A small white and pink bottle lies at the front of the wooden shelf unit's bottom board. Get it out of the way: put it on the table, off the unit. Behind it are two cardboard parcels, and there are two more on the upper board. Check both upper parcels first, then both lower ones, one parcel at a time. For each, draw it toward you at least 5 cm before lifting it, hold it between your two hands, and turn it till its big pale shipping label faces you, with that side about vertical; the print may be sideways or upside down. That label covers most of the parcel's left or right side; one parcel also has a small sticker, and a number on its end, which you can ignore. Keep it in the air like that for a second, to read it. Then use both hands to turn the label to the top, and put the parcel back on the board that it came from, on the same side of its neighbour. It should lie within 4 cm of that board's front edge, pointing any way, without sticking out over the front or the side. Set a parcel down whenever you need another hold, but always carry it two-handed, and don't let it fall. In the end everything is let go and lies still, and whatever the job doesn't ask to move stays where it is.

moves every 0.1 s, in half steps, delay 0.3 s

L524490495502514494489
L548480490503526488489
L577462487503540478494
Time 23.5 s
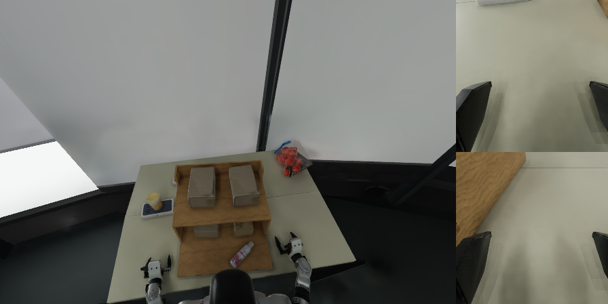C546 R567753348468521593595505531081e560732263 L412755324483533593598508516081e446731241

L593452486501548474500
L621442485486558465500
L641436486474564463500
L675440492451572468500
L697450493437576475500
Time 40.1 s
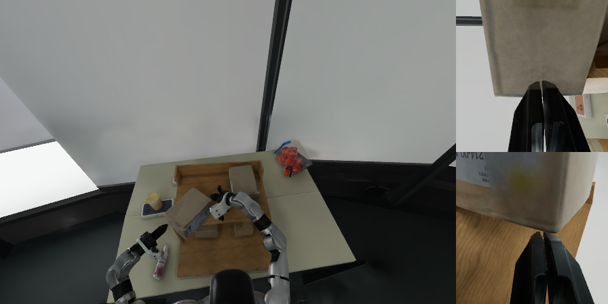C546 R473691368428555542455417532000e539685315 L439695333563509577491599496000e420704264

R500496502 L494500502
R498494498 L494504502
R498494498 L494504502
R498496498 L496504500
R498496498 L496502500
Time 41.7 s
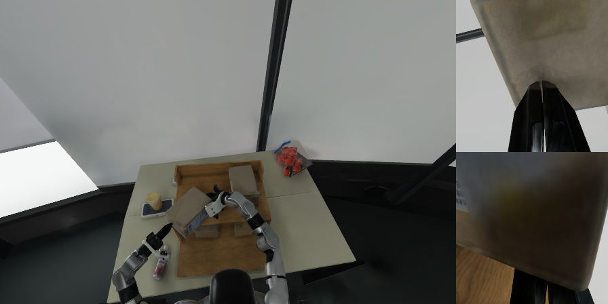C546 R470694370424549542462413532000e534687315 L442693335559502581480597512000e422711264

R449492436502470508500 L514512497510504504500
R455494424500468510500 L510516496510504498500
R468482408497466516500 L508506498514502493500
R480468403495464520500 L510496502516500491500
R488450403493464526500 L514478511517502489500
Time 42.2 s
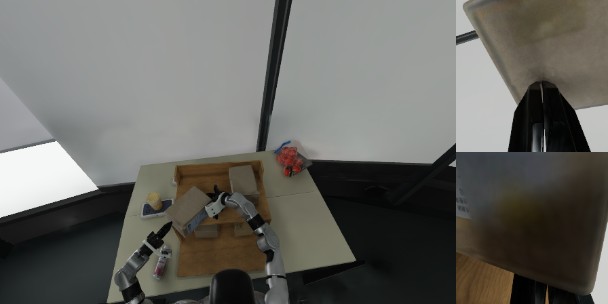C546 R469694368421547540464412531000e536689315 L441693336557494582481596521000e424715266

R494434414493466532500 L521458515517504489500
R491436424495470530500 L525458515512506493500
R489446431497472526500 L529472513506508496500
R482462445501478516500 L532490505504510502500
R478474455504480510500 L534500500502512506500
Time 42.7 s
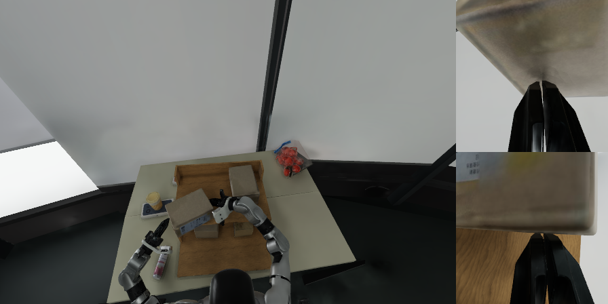C546 R474688357412537529474410535000e545693314 L438686339550478584491595531000e426719268

R474482463504482508500 L536504496502512508500
R475486467504484506500 L538506494502514508500
R475486467504484506500 L538506494502514508500
R475488467504484506500 L536506494500514508500
R475488467504484506500 L536506494500514508500
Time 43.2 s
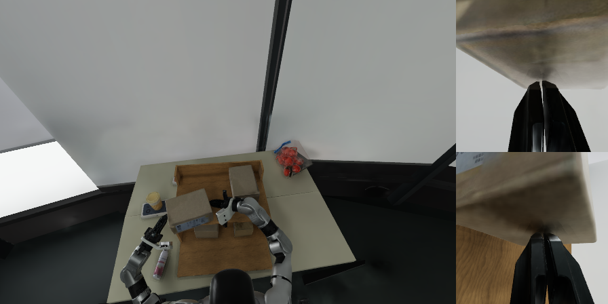C546 R475685355409533526477409535000e547694313 L437684340548475584493595532000e426719270

R475488467504484506500 L536506494502514508500
R475486467504484506500 L536506492502514508500
R475486467504484506500 L536506492502514508500
R475488469504484506500 L536506494502514508500
R475486469504484506500 L536506494502514508500
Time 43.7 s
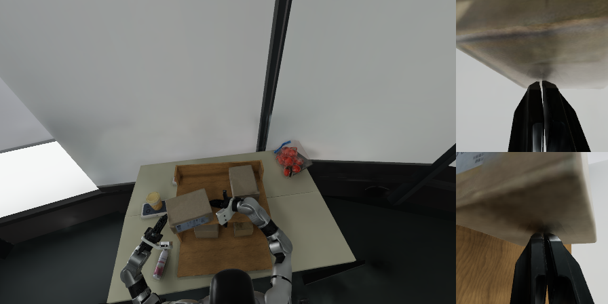C546 R475685355409533525477409536000e547694313 L437684341548475584493595532000e425717270

R475486469504484506500 L536506494502514508500
R475488469504484506500 L536506494502514508500
R475488469504484506500 L536506494502514508500
R473486469504484506500 L536506494502514508500
R475486469488486505500 L536502502488514503500
R477484469472488507500 L534496510476514499500
R479480469450492508500 L533492521456516490500
R481480471434496507500 L533492527443518485500
R483486469416502506500 L535500528425518483500
R483492467406504504500 L535508524413518480500
R486504465408506502500 L533524516413516482500
R486514465414506500500 L532538507417512482500
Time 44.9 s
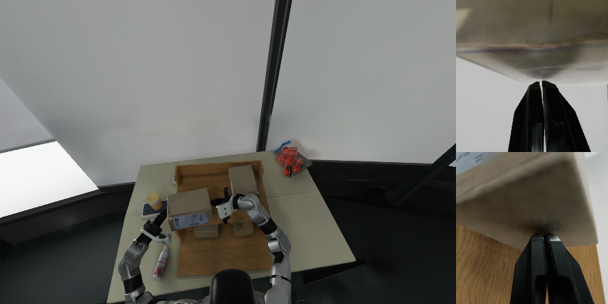C546 R477684355410540516482431570000e545691314 L437682347548503588502600496000e421706271

R483520467432502499500 L528548501431510487500
R481518469446498498500 L526548499444506492500
R483512481472498497500 L520538503468506499500
R484506491492498494500 L516524507488506505500
R486512507505502484500 L513520519500506510500
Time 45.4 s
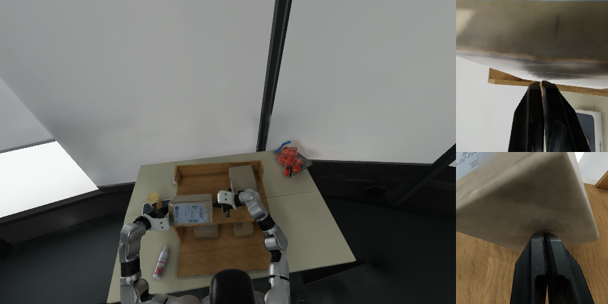C546 R479689353412547502494484598000e541686314 L438686350551544574514581442000e421692278

R487520519509508476500 L511526529501502514500
R487528527509514470500 L510532536498502510500
R485532527507518468500 L512538537494502508500
R485532521503516474500 L515536531492504506500
R485530513501512480500 L515530523492504504500
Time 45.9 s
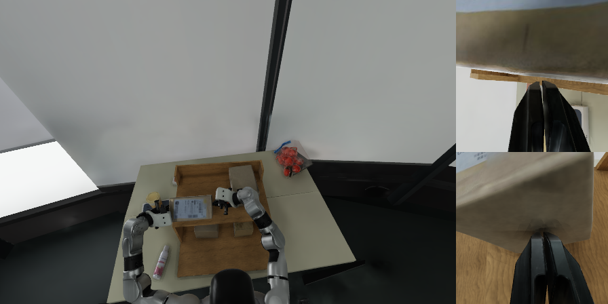C546 R479690357418556510501483599000e537682314 L438690355547548574513579440000e422691282

R486520503501504488500 L518518511494506504500
R488508497 L520506505500508502500
R488504493 L520502503502508502500
R488504491 L520502503502508502500
R488504491 L520502503500508502500
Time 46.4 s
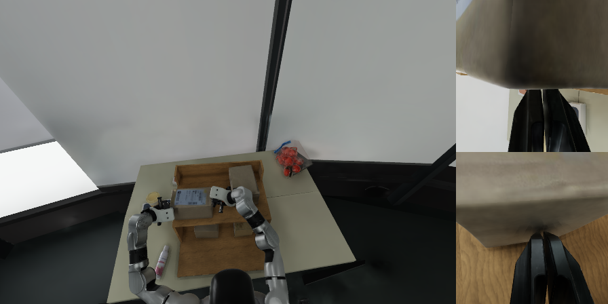C546 R478694362428566520509481598000e532679314 L437695359544553572514576436000e424692286

R488504491 L520502503500508502500
R486504491500494500500 L518502501500508502500
R486504491500492500500 L518502501502508502500
R486504491500494498500 L518502501502508502500
R479500485504488500500 L522498501504510502500
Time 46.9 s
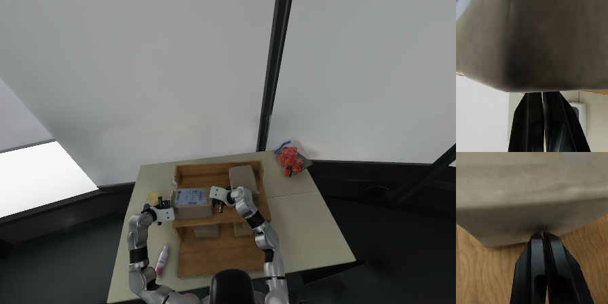C546 R478694362428567520510481598000e532679314 L437695359544553572514576436000e424692286

R471494481510484500500 L524496501506514502500
R475494481514480495500 L528494493508518500500
R479496481516478491500 L531494487510520498500
R485500481517478487500 L535494482510522496500
R487498481519478485500 L537492480510522496500
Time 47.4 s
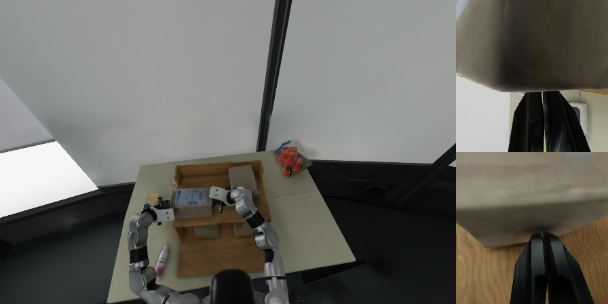C546 R478694362428566521509479597000e532679314 L437695359545552572513577437000e424693286

R483498483513482489500 L535492486508520498500
R481498483508486494500 L530492491506516500500
R479498483504488498500 L526492495506514500500
R477498483502488500500 L526492495504512500500
R477500483502488500500 L524492497504512500500
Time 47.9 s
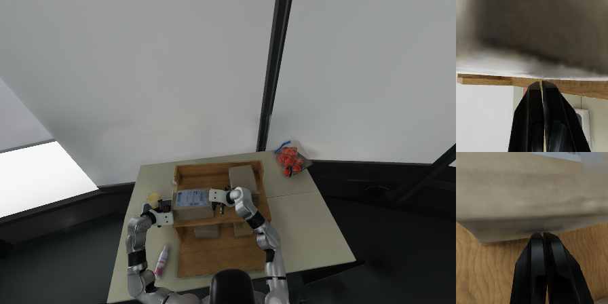C546 R479694362433570523501470595000e533679314 L439695357550549572510579439000e423694284

R477500483502488500500 L524492497504512500500
R477498483502488500500 L524492497504510498500
R477498483502488500500 L524492497506510498500
R477500483502488500500 L526492499506510498500
R477500483502488500500 L526492499504510498500
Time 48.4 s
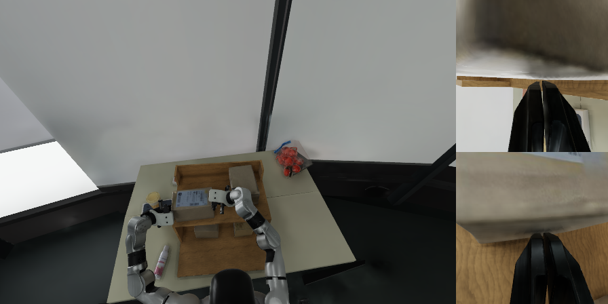C546 R479694361433571523500470595000e533679314 L439695356550549571509579439000e423694284

R477498483502488500500 L524492499504510500500
R492502494502496498500 L510496498504506500500
R506506504504504496500 L496500498504502498500
R512506503504502494500 L488498497506502496500
R518506501504502494500 L482498497506500496500
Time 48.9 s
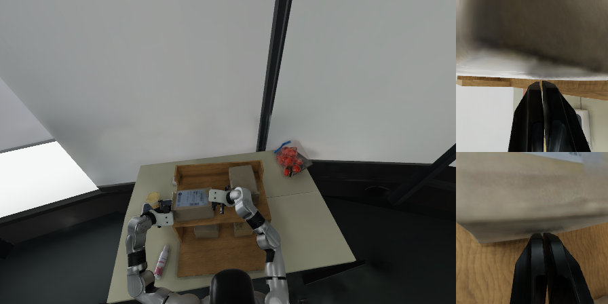C546 R480694361433571523501470595000e534678314 L439695356550549571510579439000e423694284

R526486495 L475484485508502490500
R531468487500504498500 L469472471511502486500
R539460484502504502500 L470466453518508491500
R541462480504500506500 L475466441526514495500
R559482479514500511500 L505480422541528518500
